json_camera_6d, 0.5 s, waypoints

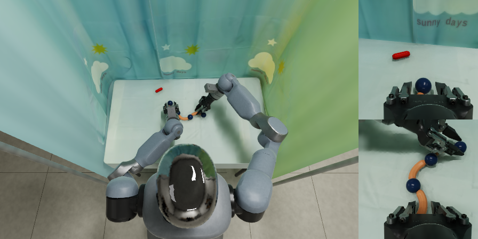R 108 -47 1316, -49 50 71, -19 -86 48, 31. L -57 -105 1346, -10 -51 86, 99 -14 3, 49. Camera 1215, -2 -40 -92
{"right": {"position": [0.108, -0.047, 1.316], "rotation": [-0.851, -0.096, -0.516, -0.191, -0.859, 0.475], "gripper": 0.031}, "left": {"position": [-0.057, -0.105, 1.346], "rotation": [-0.102, -0.851, -0.516, 0.990, -0.139, 0.032], "gripper": 0.049}}

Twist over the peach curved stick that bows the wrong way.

{"right": {"position": [0.106, -0.039, 1.330], "rotation": [-0.849, -0.098, -0.519, -0.192, -0.858, 0.476], "gripper": 0.030}, "left": {"position": [-0.059, -0.106, 1.359], "rotation": [-0.102, -0.852, -0.514, 0.990, -0.138, 0.033], "gripper": 0.048}}
